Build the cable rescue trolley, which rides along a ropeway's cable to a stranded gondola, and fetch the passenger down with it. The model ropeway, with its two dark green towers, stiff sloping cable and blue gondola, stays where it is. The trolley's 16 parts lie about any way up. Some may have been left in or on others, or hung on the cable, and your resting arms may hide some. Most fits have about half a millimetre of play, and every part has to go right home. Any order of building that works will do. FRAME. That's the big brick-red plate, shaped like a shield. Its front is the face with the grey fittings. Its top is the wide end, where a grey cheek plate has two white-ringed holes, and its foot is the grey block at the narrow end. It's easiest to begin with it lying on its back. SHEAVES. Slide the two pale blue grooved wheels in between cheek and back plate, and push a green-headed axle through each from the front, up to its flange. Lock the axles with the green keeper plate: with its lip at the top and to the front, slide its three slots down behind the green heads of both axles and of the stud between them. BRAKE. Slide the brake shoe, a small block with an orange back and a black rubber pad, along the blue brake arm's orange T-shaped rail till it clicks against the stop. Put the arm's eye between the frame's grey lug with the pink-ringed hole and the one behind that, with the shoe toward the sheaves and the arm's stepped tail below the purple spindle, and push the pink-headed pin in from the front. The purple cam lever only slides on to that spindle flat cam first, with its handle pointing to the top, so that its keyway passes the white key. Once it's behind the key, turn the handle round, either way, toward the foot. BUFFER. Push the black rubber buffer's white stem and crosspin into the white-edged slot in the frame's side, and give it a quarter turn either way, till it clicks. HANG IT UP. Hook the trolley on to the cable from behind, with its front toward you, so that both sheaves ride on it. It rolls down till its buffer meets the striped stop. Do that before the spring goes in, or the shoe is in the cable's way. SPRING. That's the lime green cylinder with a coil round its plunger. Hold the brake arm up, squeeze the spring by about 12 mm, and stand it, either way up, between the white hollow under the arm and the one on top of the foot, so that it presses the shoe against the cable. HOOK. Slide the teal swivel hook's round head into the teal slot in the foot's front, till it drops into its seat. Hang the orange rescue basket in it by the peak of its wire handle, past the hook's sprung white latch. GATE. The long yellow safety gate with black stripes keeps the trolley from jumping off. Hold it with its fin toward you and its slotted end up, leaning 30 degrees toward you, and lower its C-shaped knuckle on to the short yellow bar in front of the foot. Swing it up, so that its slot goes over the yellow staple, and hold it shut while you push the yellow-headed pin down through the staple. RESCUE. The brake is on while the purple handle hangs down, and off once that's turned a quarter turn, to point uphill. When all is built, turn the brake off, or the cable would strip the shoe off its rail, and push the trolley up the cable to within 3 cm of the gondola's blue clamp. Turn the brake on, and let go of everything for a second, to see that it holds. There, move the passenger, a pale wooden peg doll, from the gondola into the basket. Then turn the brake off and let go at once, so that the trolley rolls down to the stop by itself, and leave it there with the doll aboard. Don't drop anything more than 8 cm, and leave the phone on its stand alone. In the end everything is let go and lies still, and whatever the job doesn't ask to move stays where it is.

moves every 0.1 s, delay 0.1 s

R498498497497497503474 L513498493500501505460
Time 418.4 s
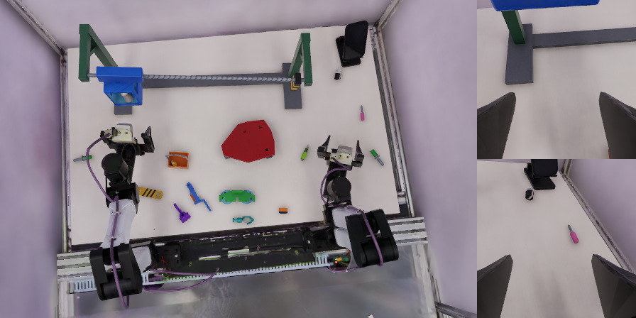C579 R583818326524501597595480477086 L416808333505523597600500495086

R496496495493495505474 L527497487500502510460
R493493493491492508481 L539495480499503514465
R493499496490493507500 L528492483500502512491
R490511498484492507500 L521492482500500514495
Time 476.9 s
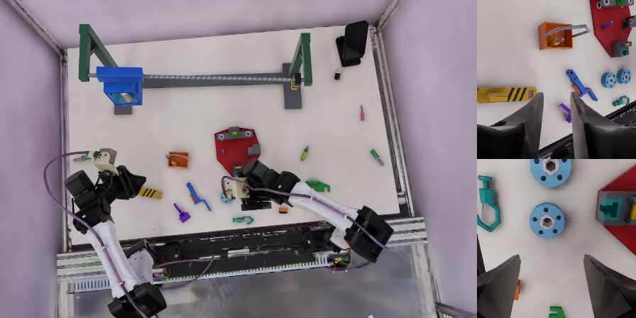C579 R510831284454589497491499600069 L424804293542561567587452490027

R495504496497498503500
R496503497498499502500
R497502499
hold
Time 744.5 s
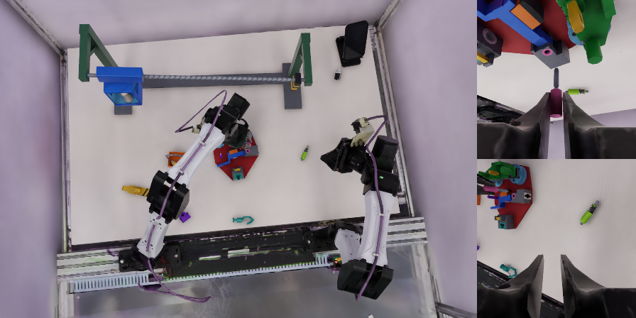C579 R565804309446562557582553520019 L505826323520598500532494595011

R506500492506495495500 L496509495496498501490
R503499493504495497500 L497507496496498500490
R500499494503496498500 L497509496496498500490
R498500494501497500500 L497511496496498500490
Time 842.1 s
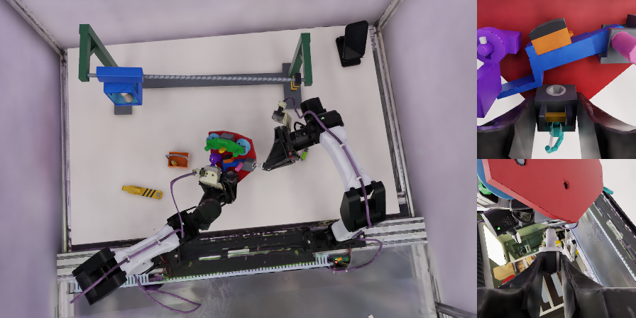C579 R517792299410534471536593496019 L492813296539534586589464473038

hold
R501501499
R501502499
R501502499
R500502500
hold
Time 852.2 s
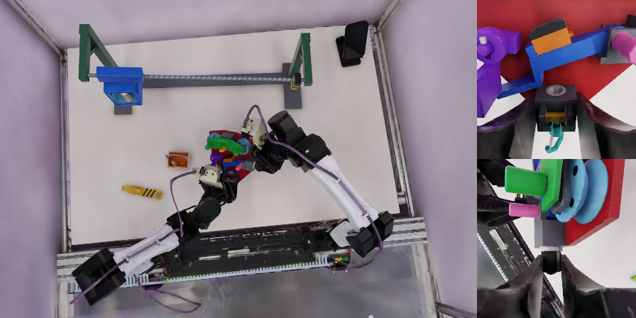C579 R511793300438578503542530586019 L492812297540534585589463472038

R497503501526488493490 L497504501
R497504501526488493490 L497504500
R497503501525489493490 L497504500
R496503501518491495490 L497503500
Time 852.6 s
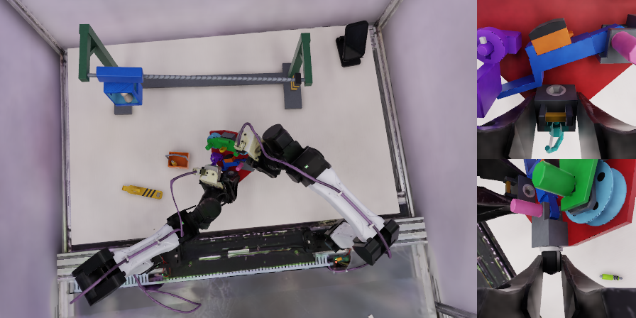C579 R511793300443580516534506594019 L492812297541534585589463472038

R496503502511494497490 L497503501
R496503502506496499490 L497503500
R496503501504497499490 L498503500
R496503501503498499490 L498503499
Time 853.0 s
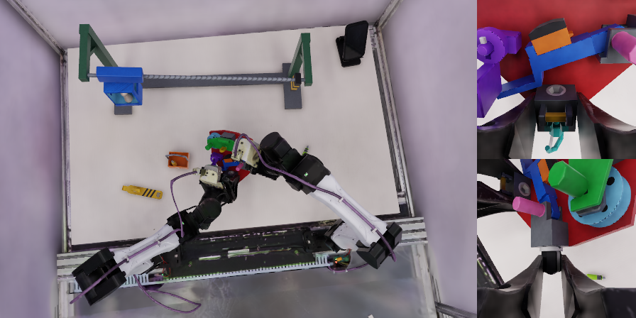C579 R511793300444580521530495595019 L492812297540533585589464473038

R497503500503498499490 L499503499
R497503500 L499503499
R498502500 L500502499
hold
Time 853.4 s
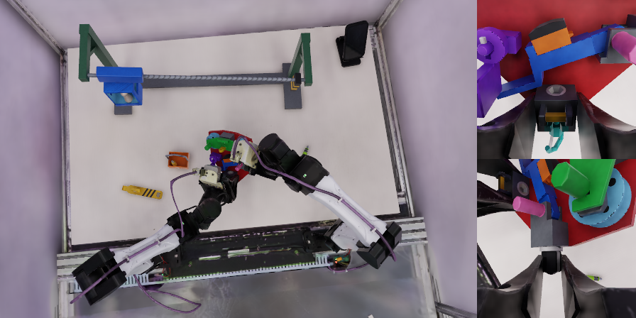C579 R511794300445580523528492596019 L492813297539534586590464473038

hold
hold
R499500500500500501514
R499500500500500501512
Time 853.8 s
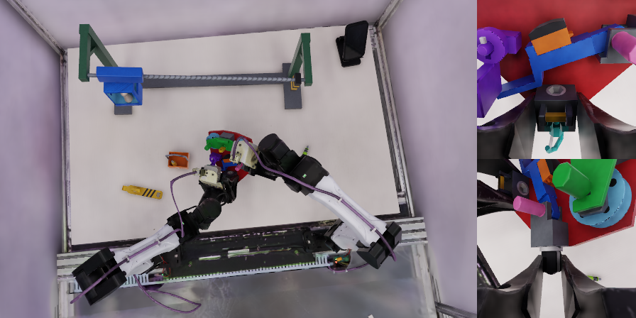C579 R511794300445580523528492596019 L492813297539534586590464473038

R499500500500500501511
L502498500
R500502500 L503495500
R500503500 L503494500502500497490
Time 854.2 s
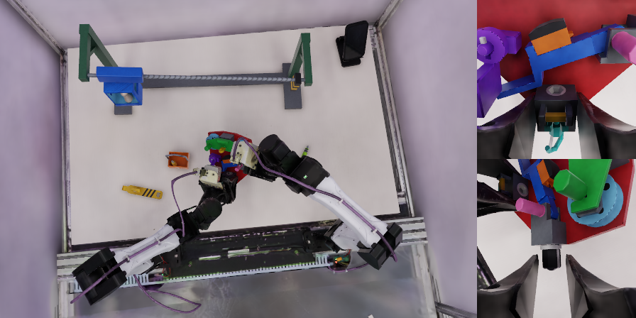C579 R510793300444579524527491596031 L491814296538536585590466474038

R508493498 L503495501502500497490
R516483495 L502495501
R523473493499501498500 L502495502
R527463491 L502495501
R521468493 L501496501
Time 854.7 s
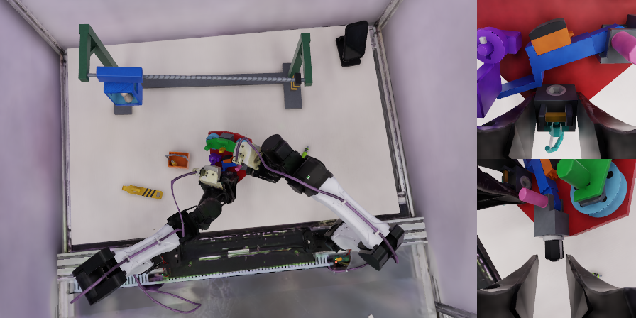C579 R514788299444580523528492596031 L492813297539535585590465474038

R515482494 L500498501
R510495495498500498500
R507499498498500498500
R505498500
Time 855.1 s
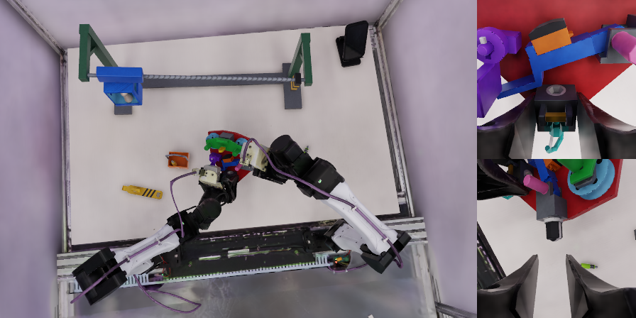C579 R516784297444579523527491596031 L492813297539533586589464474038

R505498501
R504497501
R502497501
R500497501
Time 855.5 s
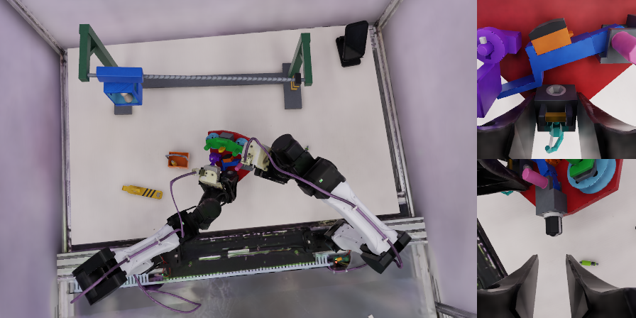C579 R518784297445580523528492596031 L492813297539533586590464474038

hold
hold
hold
hold
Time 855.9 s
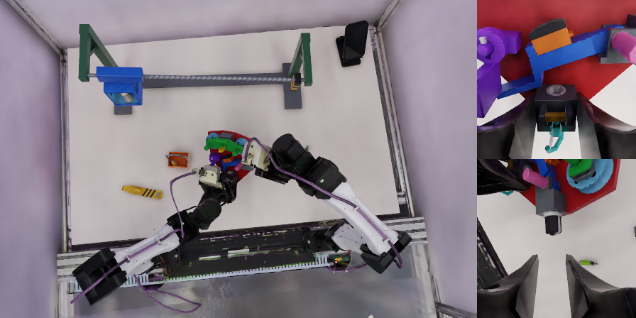C579 R518784297444580523528492596031 L492813297539533586590464474038

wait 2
R503496504504503505540
R507490507508506511540
R511485510512509517540
R513481510515510521518
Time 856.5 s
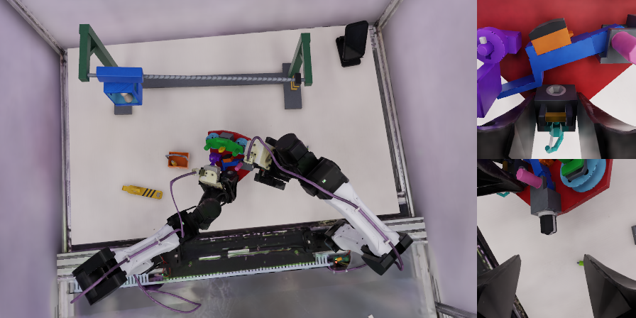C579 R519783298443577527530490595071 L492813297539533586590464474038

R509478512516511523513
R506478514516511524500
R504480516515511524500
R504480517515510524500
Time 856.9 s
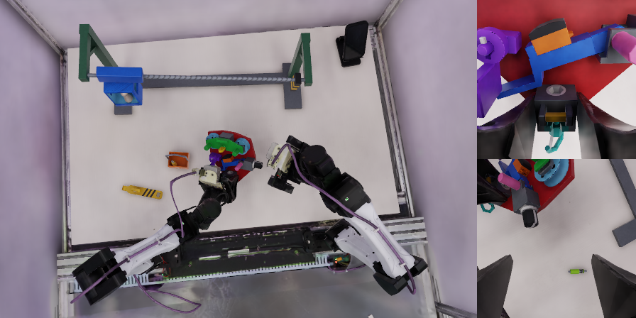C579 R525778300433560544543483589086 L492813297539533586590464474038

R505478517516510524500
R505475516517510524500
R505476515516509523500 L502500515502497505490
R504476514514509522500 L503499530504495508490
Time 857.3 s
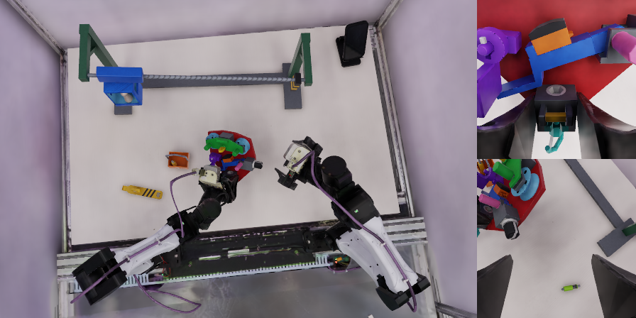C579 R529774304428536560557480580086 L492813297538533586590464474038

R503479513512508520500 L505498541506493511490
R503480512512507519500 L507490550509491511490
R505483512511507518500 L509479554512491510490
R506483511511507517500 L510475553513491508490
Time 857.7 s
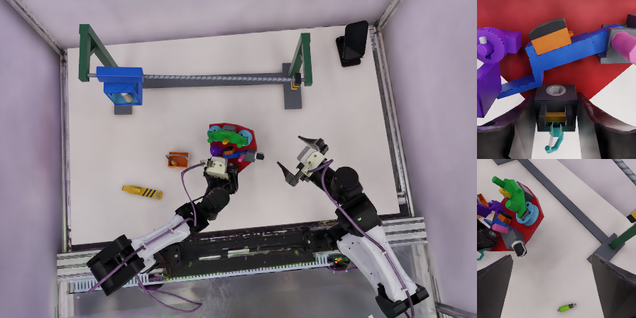C579 R531769307429518568565481573086 L492818307528538588595478479038

R507482511511508518500 L509475554514491509490
R507481510512508518500 L506479554513490510490
R508483511511508518500 L505482552512490511490
R510482511511509518500 L504482553512490512490
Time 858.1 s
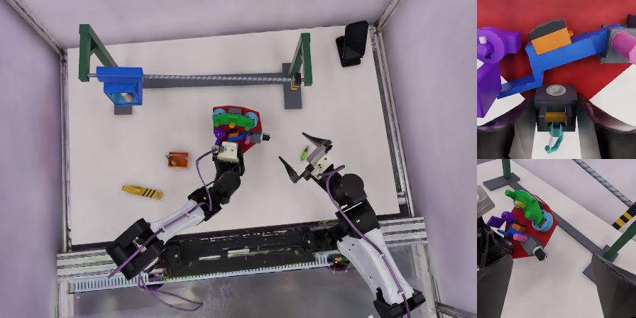C579 R533767309430504572570483569086 L495817320519532593598488484038

R512480512512510519500 L504481553512490512490
R513481511512510519500 L503480552512490512490
R514481510512510518500 L503481548511490511490
R514481509511509517500 L501482542510491510490
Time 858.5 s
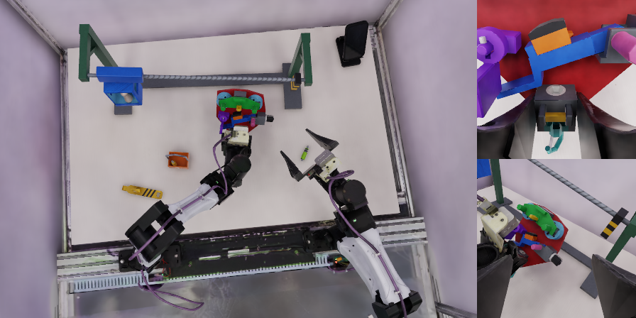C579 R535764312435489575576486564086 L497816335507526596600502492038

R513482507509509516500 L500483535509492508490
R512485506508508514500 L500483530508493507490
R511488505506507512500 L500484526507494505490
R510492504505506511500 L500484522506495504490
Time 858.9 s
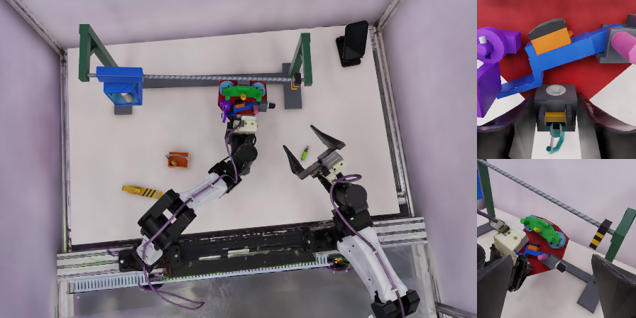C579 R537760314441476577580489558086 L498816344499521598599511499038

R508495503503505509500 L500485517505497503490
R509496504504506510500 L499486512504498501490
R510496505504506511500 L500487509503498500490
R511495506505507513500 L501487508503499499490
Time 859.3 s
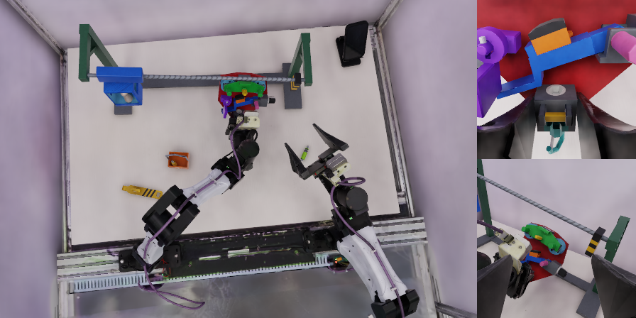C579 R538757314444469577582491556086 L497815347496518598599515501038

R511494506506507513500 L501488508503499499490
R510494506505507513500 L502488507
R509497504504506510500 L501489506
R507498502502504508500 L501493504
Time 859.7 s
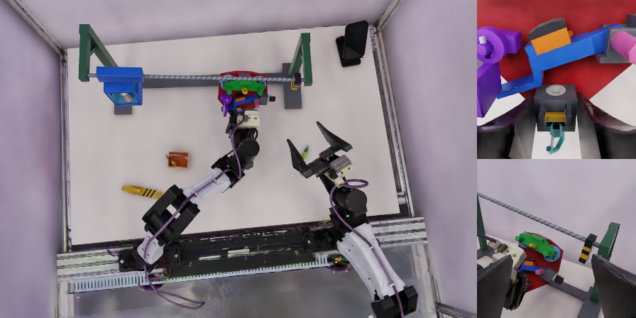C579 R540755316451460578586495551086 L498813349495516599599514502038

R505500501501502507500 L500497502
R503503501500502506500
R503505501499502505500
R503508502498502504500
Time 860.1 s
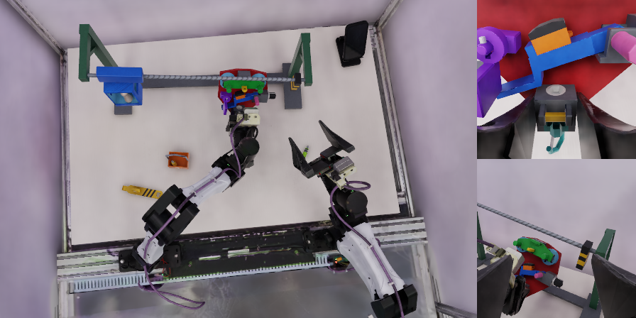C579 R541754315453457577587496550086 L498811349495515599599514503038

R502507502498501503500
R501503501
hold
hold
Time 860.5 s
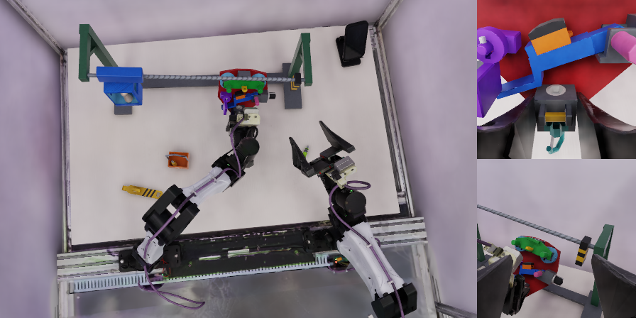C579 R541755316455457578587499549086 L498812349495515599599514503038

hold
hold
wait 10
L502490508504500501490
L504480516508501501490
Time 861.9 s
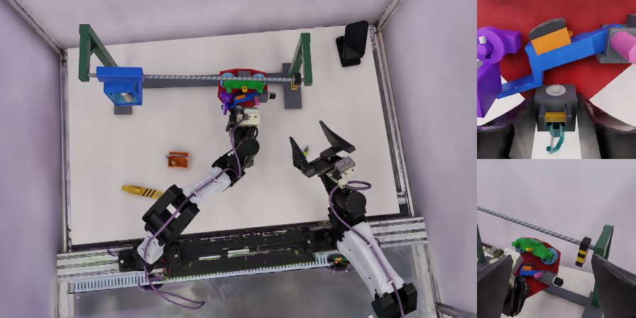C579 R541755316456457578587500549086 L498812349495515599599514503038

L506469524512501501490
L508460528515502500490
L509454528516503499490
L510452527517504499490
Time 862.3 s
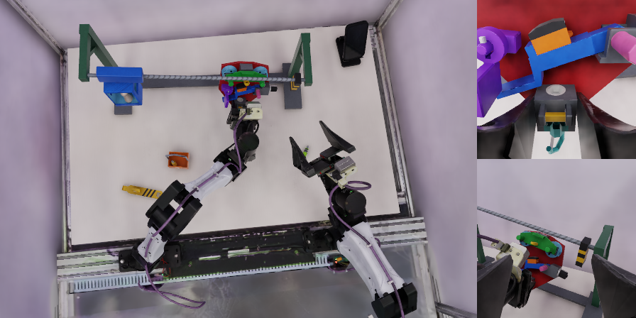C579 R541755316456457578587500549086 L499807356494508600599516504038

L511453525517504499490
L511456524517504500490
L512463511517505500490
L513469500517506501490
